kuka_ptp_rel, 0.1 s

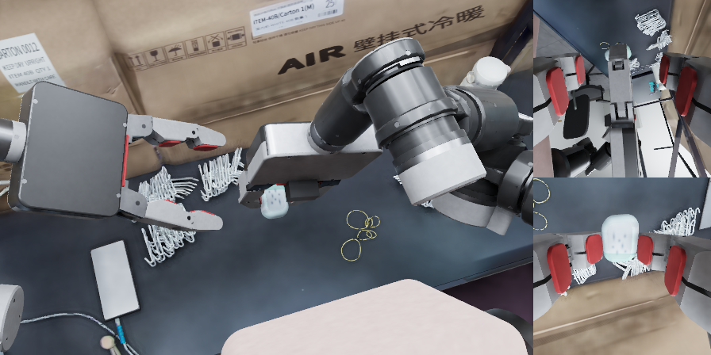R joints -29 115 -153 96 48 -121 105, 348 -54 178, 16 18 -97, 16 97 20, 40. L joints -145 -97 112 -97 -68 111 -140, 362 36 265, -10 -73 -68, 93 -32 20, 105. Camera 82 36 897, 38 -11 -92, -29 -96 0

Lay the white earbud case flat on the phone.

R: PTP_REL {A1 -0.07, A2 -0.08, A3 -0.11, A4 0.03, A5 -0.14, A6 0.03, A7 0.12}
R: GRIP(38.8)
L: PTP_REL {A1 0.80, A2 -1.07, A3 0.30, A4 0.74, A5 1.35, A6 -0.38, A7 -0.28}
L: GRIP(105.5)
